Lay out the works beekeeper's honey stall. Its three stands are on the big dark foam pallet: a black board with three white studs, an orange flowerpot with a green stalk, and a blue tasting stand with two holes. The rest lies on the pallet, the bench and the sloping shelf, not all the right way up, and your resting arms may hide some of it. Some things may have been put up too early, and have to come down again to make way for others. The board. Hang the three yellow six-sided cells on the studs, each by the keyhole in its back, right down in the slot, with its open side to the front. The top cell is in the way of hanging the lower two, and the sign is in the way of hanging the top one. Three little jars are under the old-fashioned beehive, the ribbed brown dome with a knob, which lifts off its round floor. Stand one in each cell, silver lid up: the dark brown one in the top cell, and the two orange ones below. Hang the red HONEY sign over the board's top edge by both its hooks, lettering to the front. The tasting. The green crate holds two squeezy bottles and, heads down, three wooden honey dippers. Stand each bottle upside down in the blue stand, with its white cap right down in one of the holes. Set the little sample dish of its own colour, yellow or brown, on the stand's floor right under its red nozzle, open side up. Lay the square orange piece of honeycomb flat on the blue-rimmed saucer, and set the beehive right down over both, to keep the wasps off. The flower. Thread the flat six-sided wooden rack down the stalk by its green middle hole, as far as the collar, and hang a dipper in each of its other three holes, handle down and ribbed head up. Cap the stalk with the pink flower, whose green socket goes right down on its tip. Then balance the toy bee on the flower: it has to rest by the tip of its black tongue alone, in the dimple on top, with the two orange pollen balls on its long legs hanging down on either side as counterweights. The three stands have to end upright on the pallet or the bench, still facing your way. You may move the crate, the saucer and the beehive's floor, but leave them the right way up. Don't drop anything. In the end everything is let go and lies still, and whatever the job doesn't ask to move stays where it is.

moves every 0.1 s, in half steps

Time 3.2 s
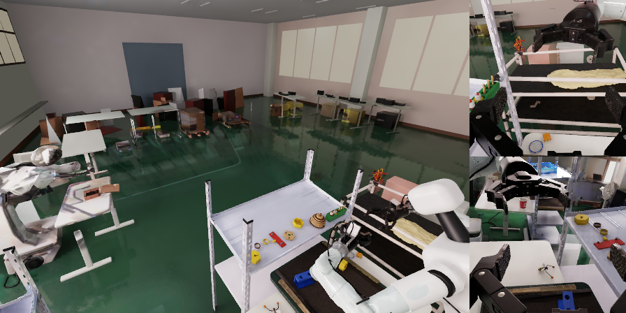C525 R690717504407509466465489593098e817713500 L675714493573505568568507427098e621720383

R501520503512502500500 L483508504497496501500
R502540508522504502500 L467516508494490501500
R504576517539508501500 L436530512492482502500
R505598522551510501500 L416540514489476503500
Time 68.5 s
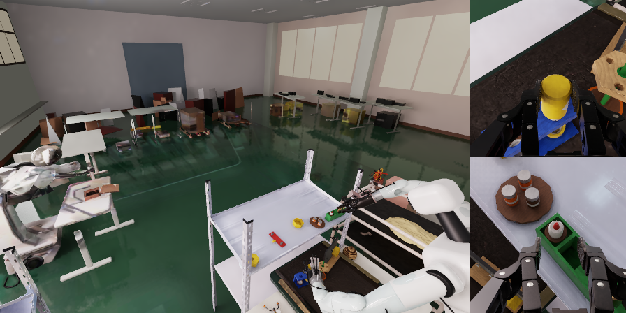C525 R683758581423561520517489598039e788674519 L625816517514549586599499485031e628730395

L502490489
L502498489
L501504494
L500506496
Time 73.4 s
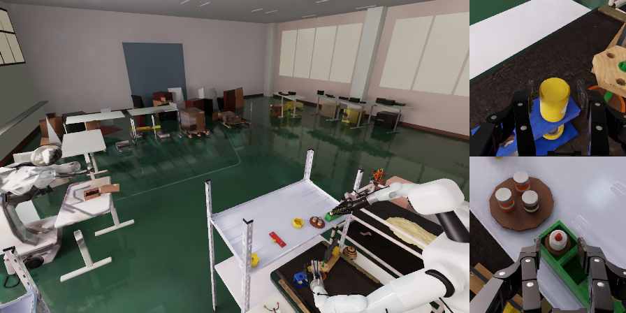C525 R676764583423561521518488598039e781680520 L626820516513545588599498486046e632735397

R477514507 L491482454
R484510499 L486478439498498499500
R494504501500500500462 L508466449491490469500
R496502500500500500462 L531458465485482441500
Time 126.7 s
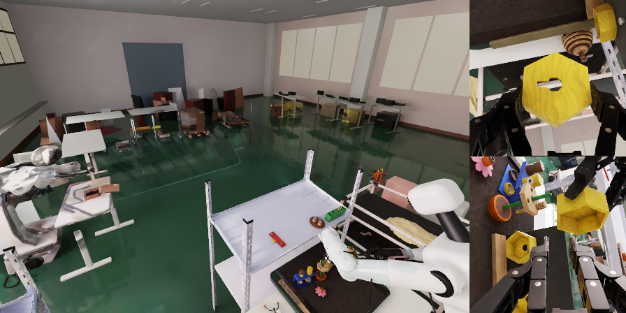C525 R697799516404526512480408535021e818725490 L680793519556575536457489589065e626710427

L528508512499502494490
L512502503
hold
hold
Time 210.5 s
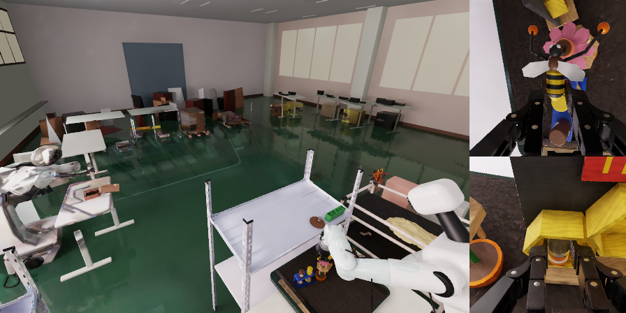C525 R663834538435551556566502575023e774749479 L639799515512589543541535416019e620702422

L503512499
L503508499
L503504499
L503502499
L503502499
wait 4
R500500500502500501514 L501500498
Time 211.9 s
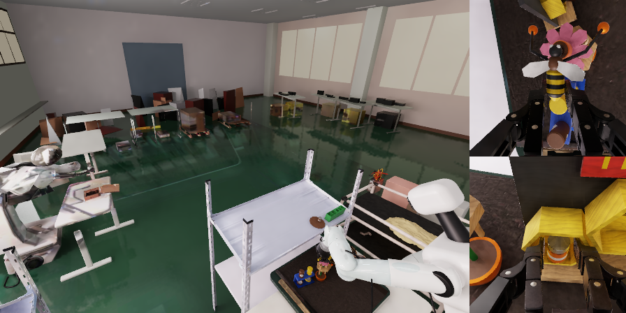C525 R664835538435551557566501575031e775749479 L639800515512589543541535416020e621703422

R515498483 L498502499500500500515
R532500468 L498500499500500500513
R540496459502500501500
R537460485513502510500 L499490494
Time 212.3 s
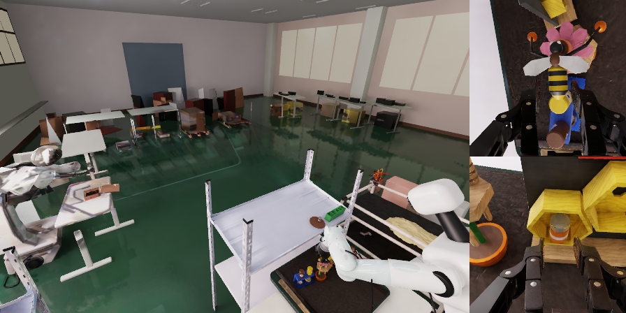C525 R669833532434549558567502575031e781750476 L639800515512589543541535416033e620703422

R531424519523506519500 L497478489
R540400539526506519500 L494458482
R552398537523506516500 L489442479
R558396543518506513500 L486420477
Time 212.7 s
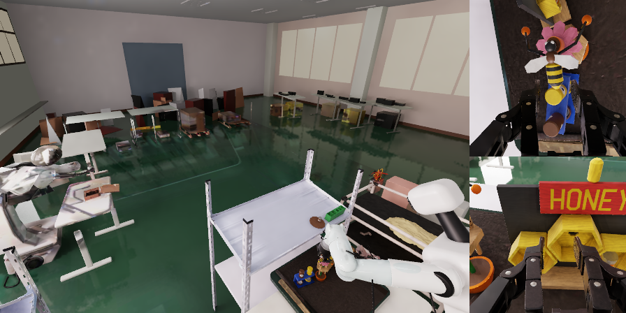C525 R678814539432531566570500572031e791749474 L639793510513590542541534416033e618699419

R554396543516504512500 L483406475
R523396557514504511500 L484420483
R498402567513504510500 L487440490
R465404572508504510500 L493470496
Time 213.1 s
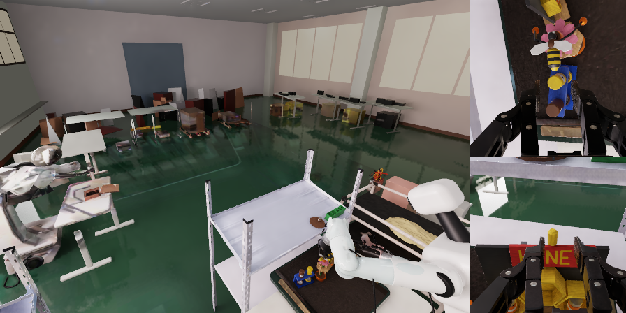C525 R681794550432519570571499570031e797745479 L637780506512590543541534416033e616692415

R450414573507502507500 L496484502
R434418565506502506500 L499496502
R429420562504502505500
R427424553501500506500
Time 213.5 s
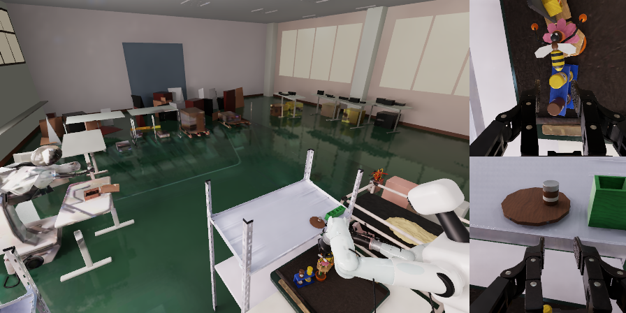C525 R669778564432514572572498569031e789742487 L637779506512590543541535416033e616692415

R434428549502500504500
R451448533e462492519
R465462523500500504500e471496508
R482484510
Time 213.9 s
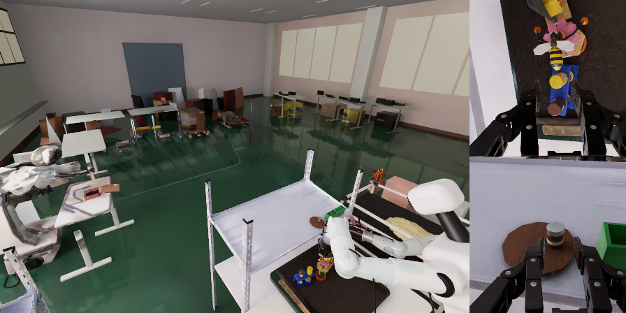C525 R660769570432512572573499569031e783740491 L637779507512589543541535416033e616692415

R492492505
hold
hold
hold
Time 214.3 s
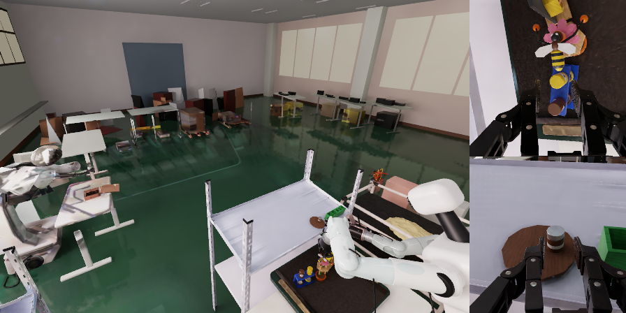C525 R660769571432512572573499569031e782740492 L637779507512589543541535416033e616692415

hold
hold
hold
hold
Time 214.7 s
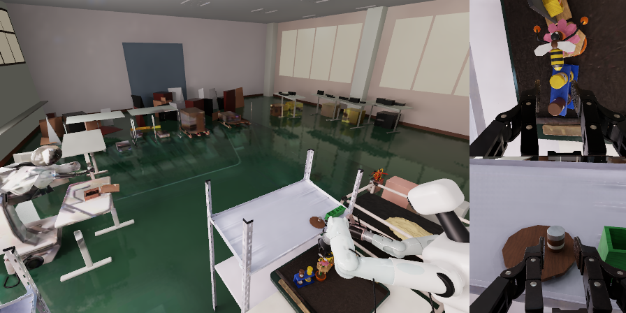C525 R660769571432512572573499569031e782740492 L637779507512589543541535416033e616692415

hold
hold
hold
hold
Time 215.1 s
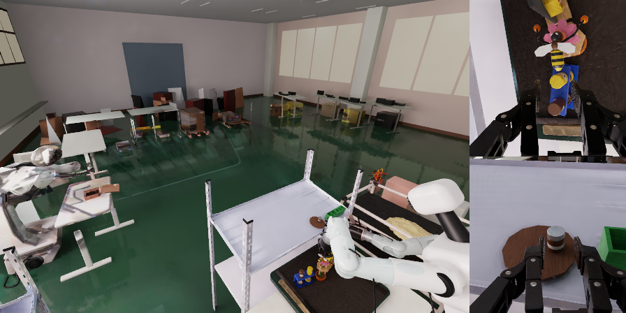C525 R660769571432512572573499569031e782740492 L637779507512589543541535416033e616692415

hold
hold
hold
hold
hold
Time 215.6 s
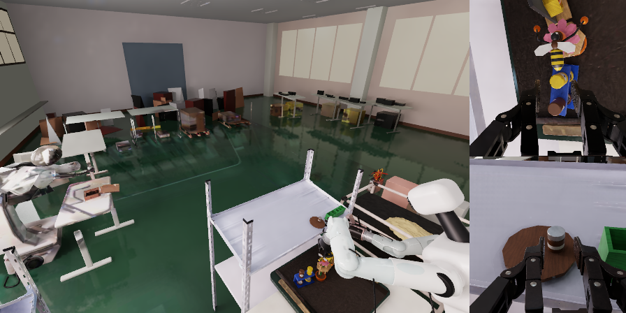C525 R660769571432512572573499569031e782740492 L637779507512589543541535416033e616692415

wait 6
R494502506498500496500
R487506513496500495500
R477508521493502493500
R474516524490502489500
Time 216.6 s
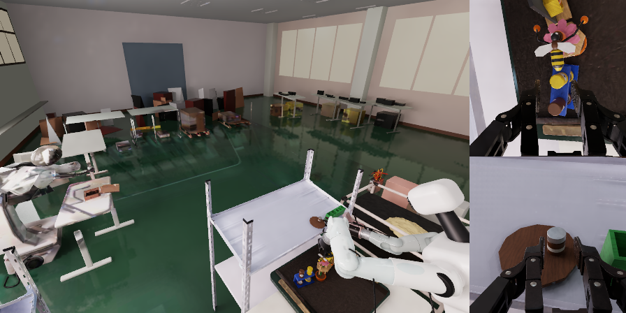C525 R656770574433518572573498569031e778738495 L637779507512589543541535416033e616692415

R473510525492500495500
R479512527
R486512519
R488506511
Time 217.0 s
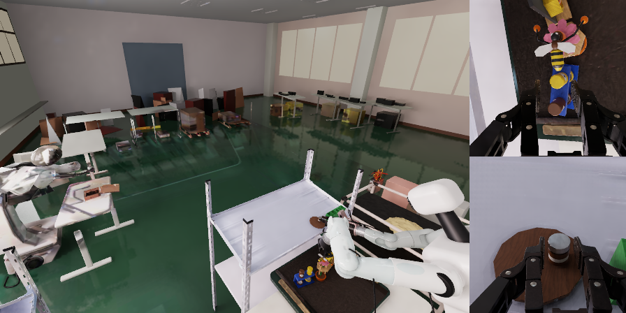C525 R652772578433521571573498569031e773735498 L637779507512589543541535416033e616692415

R496500507500500500470
R501502503500502500470
R502502501500502500478
R502502501500500500478
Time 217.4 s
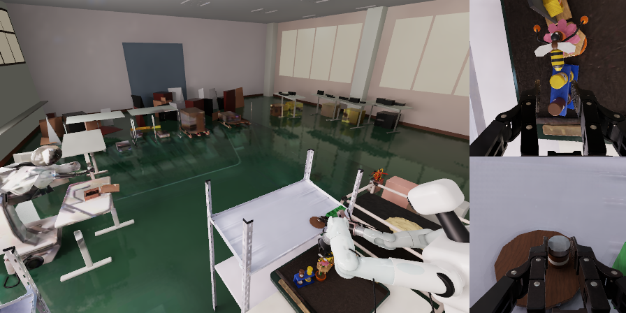C525 R651771578433521571573499569023e772735497 L637779507512589543541535416033e616692415

R503502502500500500478
R505498503
R504492500
R504484498
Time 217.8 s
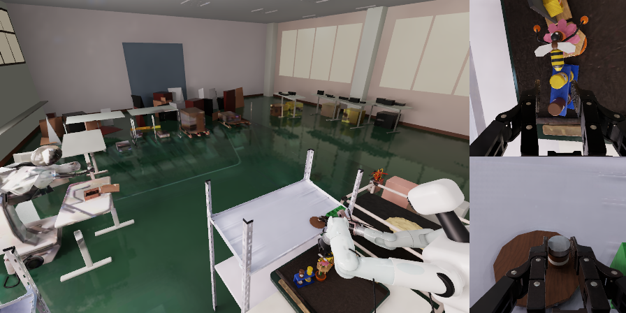C525 R652770578433521571573499569023e773735498 L637779507512589543541535416033e616692415

R502476497
R509458489508500505490
R518440483516498512490
R548476457516494512490e566528466
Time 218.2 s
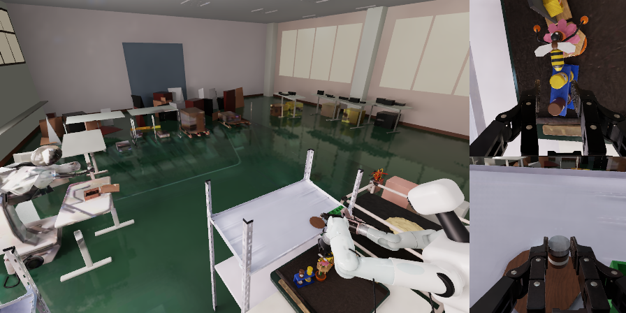C525 R653762576432514572572499569023e776736497 L637779507512589543541535416033e616692415

R572512437517490511490
R577544421514486504490
R569544416513484501490
R558546414508480498490
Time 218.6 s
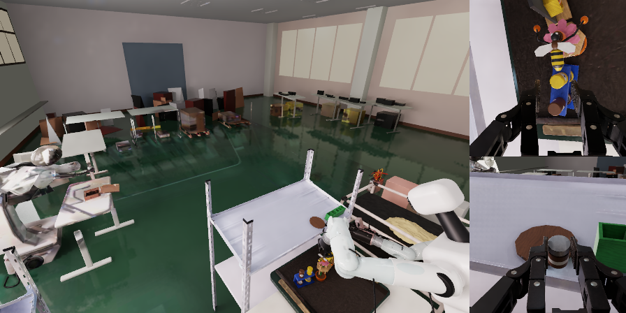C525 R669768559424502565565498576023e795741487 L637779507512589543541535416033e616692415

R552556410504478493490
R539564414499478490490
R531574413494478487490
R517586423490480482490
